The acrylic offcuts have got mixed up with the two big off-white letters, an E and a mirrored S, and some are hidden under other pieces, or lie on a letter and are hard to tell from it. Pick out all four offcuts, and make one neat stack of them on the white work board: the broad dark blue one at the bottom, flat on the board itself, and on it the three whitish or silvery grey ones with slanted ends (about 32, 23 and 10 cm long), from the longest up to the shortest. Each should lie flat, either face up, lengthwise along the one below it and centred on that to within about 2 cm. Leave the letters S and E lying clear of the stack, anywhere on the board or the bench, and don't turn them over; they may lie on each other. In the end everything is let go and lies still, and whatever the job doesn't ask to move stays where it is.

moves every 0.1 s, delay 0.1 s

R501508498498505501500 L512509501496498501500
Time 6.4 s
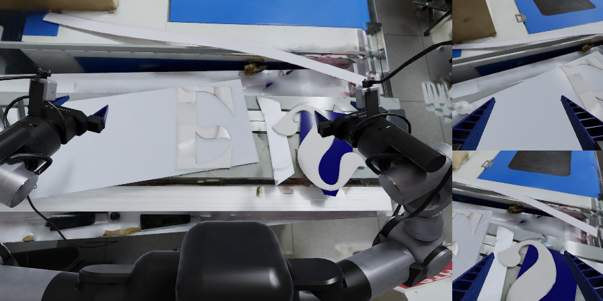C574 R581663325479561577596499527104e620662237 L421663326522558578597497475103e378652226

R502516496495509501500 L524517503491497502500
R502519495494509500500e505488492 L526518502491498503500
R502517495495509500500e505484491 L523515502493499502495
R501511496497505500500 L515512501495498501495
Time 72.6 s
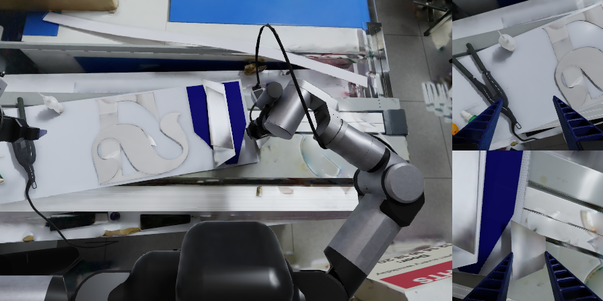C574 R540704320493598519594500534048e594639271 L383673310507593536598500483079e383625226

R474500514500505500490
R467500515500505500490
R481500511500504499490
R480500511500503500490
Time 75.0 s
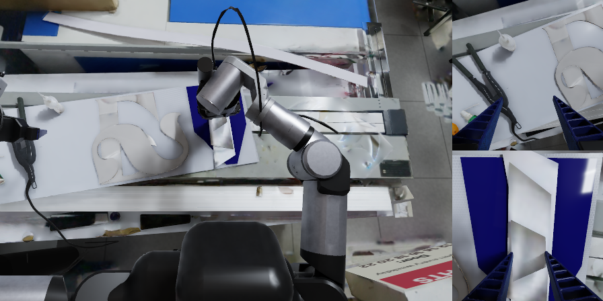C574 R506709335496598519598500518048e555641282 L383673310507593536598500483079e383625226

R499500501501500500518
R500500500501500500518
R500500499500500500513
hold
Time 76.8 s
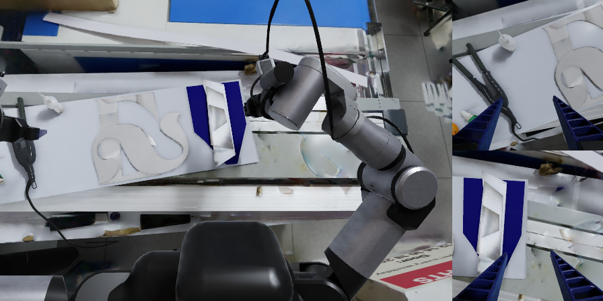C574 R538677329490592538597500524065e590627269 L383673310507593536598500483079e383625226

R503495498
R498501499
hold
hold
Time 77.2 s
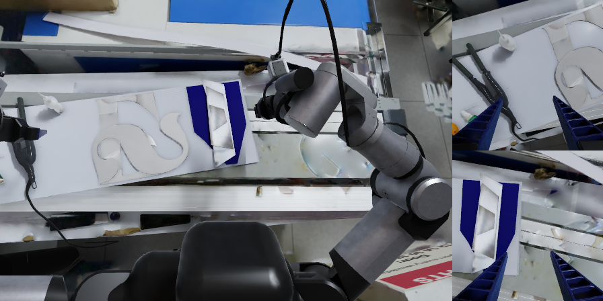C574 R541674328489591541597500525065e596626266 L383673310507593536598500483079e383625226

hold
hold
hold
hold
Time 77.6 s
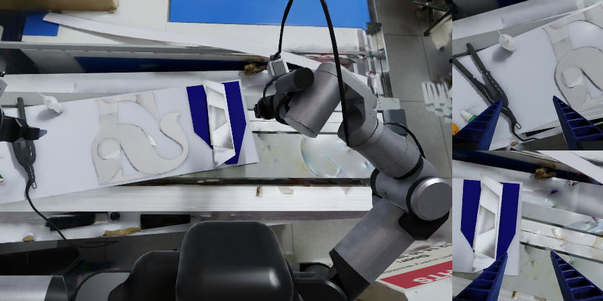C574 R541674328489591541597500525065e596626266 L383673310507593536598500483079e383625226

hold
hold
hold
hold
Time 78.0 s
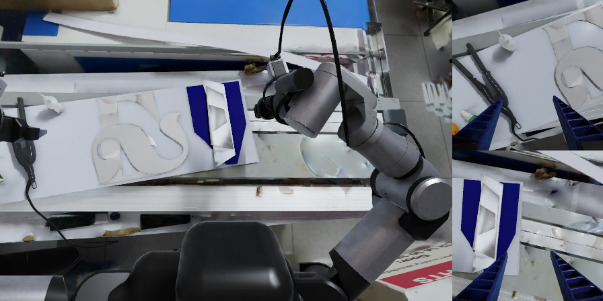C574 R541674328489591541597500525065e596626266 L383673310507593536598500483079e383625226

hold
hold
hold
hold
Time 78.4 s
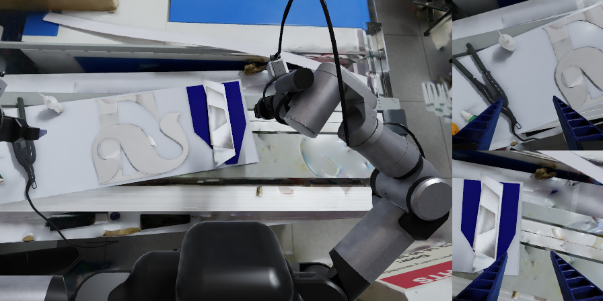C574 R541674328489591541597500525065e596626266 L383673310507593536598500483079e383625226

done
